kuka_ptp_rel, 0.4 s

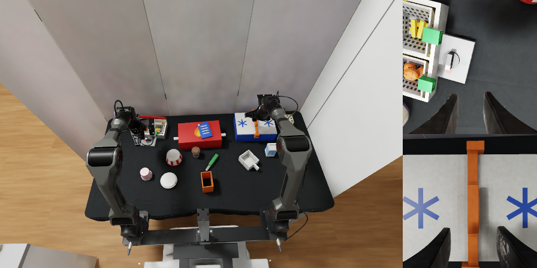R joints 2 114 -92 -3 51 3, 479 -298 145, 34 0 -94, 0 -100 1, 39. L joints -1 107 -81 -1 59 84, 397 300 149, 16 -2 -99, -98 -12 -15, 22. Camera -199 -4 1042, 55 1 -83, -3 -100 -3

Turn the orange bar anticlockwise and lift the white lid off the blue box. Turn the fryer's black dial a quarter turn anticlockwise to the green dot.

R: PTP_REL {A1 0.10, A2 0.29, A3 -0.60, A4 -0.18, A5 0.63, A6 0.17}
R: GRIP(38.3)
L: PTP_REL {A1 -0.15, A2 7.90, A3 -6.93, A4 0.54, A5 0.34, A6 6.76}
L: GRIP(22.4)
